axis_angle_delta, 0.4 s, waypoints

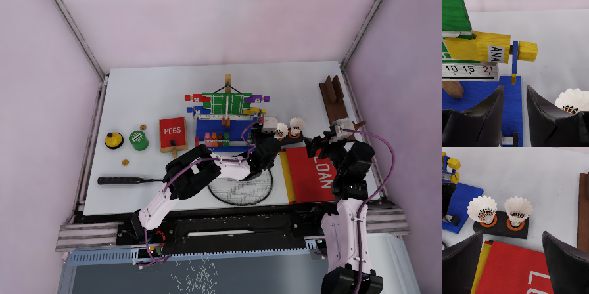R 261 -291 189, 95 27 -17, 27 -96 0, 70. L 360 -118 128, 100 -5 -5, -5 -100 -2, 24. Camera -184 38 978, 47 -1 -88, -4 -100 -2

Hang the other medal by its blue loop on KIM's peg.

right position: 0.0 0.0 0.0; gripper: 7.0
left position: 2.5 0.2 -0.7; rotation: 0.89 0.44 0.13 1.3
